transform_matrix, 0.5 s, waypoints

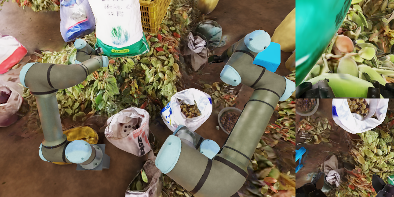R 428 -405 778, 48 -2 -88, -2 100 -3, 88. L 768 371 393, 29 -24 -93, -93 -31 -20, 56. Camera -147 -22 1421, 48 0 -88, 0 -100 0
right matrix: -0.878 -0.019 0.478 0.428 -0.030 0.999 -0.017 -0.405 -0.477 -0.029 -0.878 0.778; gripper: 0.088
left matrix: 0.242 -0.927 0.286 0.768 -0.917 -0.315 -0.243 0.371 0.316 -0.203 -0.927 0.393; gripper: 0.056

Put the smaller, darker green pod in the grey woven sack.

right matrix: -0.878 -0.019 0.478 0.427 -0.030 0.999 -0.017 -0.405 -0.477 -0.029 -0.878 0.778
left matrix: 0.241 -0.928 0.284 0.770 -0.918 -0.313 -0.244 0.369 0.316 -0.202 -0.927 0.388
